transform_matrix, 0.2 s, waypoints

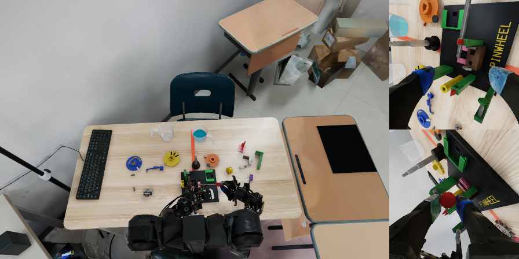R 253 -137 90, 56 66 -51, -62 -8 -78, 18. L 225 -12 125, 55 -26 -79, -83 -16 -53, 70. Camera -87 -10 1242, 50 0 -87, -3 -100 -2
right matrix: 0.555 -0.618 0.557 0.253 -0.748 -0.079 0.659 -0.137 -0.363 -0.782 -0.506 0.090; gripper: 0.018
left matrix: -0.011 -0.832 0.554 0.225 -0.953 -0.159 -0.258 -0.012 0.303 -0.531 -0.791 0.125; gripper: 0.070

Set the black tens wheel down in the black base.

right matrix: 0.556 -0.618 0.556 0.253 -0.747 -0.078 0.660 -0.137 -0.364 -0.782 -0.506 0.090; gripper: 0.004
left matrix: 0.138 -0.837 0.529 0.220 -0.891 -0.338 -0.303 0.015 0.432 -0.430 -0.793 0.146; gripper: 0.073
